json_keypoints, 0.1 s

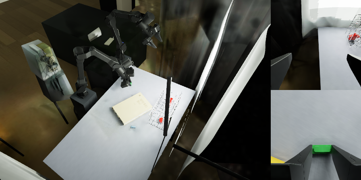R 251 28 16, 41 22 -89, 49 -87 1, 24. L 352 255 291, 78 0 -63, 0 -100 0, 86. Camera 787 -735 1033, -35 54 -76, 84 53 0
{"right": {"points": [201.8, 1.9, 122.7, 240.2, 47.0, 16.1, 261.3, 9.0, 16.4]}, "left": {"points": [258.4, 254.3, 366.2, 351.7, 201.7, 290.5, 351.5, 307.7, 290.8]}}

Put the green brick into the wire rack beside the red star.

{"right": {"points": [201.8, 1.7, 122.6, 245.8, 36.8, 16.2, 255.6, 19.3, 16.3]}, "left": {"points": [258.2, 254.2, 366.2, 351.7, 201.8, 290.7, 351.4, 307.8, 291.0]}}
